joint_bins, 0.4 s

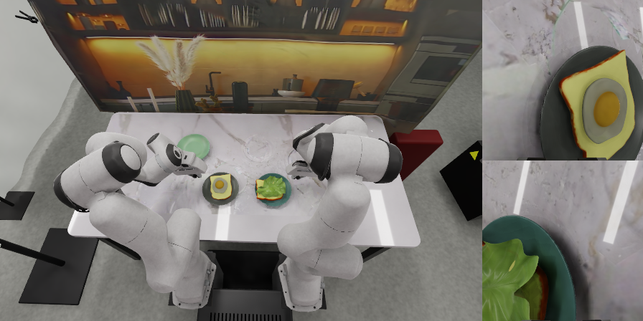R joints -21 16 11 -145 42 139 -17, 401 -230 78, -12 51 -85, 22 -82 -53, 16. L joints 76 25 -60 -148 -9 143 84, 393 241 97, -14 -51 -85, -22 -82 53, 17. Camera -199 -8 1183, 53 3 -85, 2 -100 -2

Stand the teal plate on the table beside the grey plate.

128 126 127 128 127 126 129 57 128 128 128 128 128 128 128 59
